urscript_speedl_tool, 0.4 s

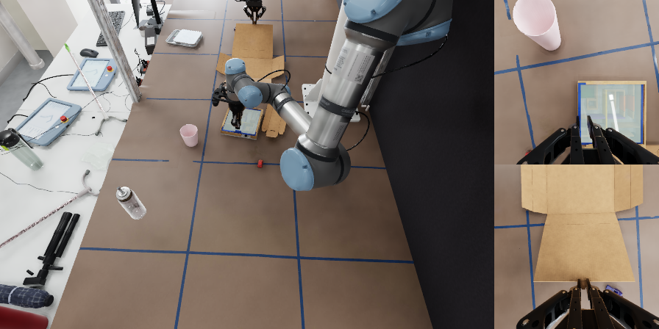R 40 904 1678, 0 100 1, -100 0 7, 15. L -46 950 880, 0 100 0, 22 0 98, 20. Camera 1020, 0 82 57, 100 1 0

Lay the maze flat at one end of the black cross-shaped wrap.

speedl(in_tool([-0.001, 0.009, 0.001, 0.00, 0.00, -0.04]), a=5) # right
rq_move(255) # right
speedl(in_tool([0.000, 0.000, 0.000, 0.00, 0.00, 0.00]), a=5) # left
rq_move(198) # left
